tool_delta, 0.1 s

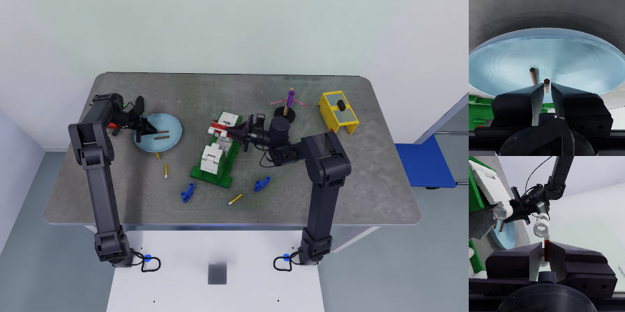R -9 748 566, -97 -2 25, 8 -97 22, 6. L -314 892 661, 67 73 14, -19 -1 98, 7. Camera 928, 2 85 52, 100 -2 0

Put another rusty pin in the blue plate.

R496507496500499501494 L508500505501501499493
